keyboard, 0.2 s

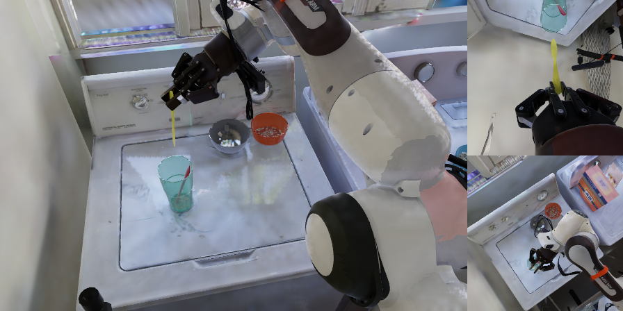R -127 444 571, -77 50 -39, 48 6 -87, 22. Camera 804, 0 73 68, 100 0 0

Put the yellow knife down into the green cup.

> a4 f6 s2 k1 x22
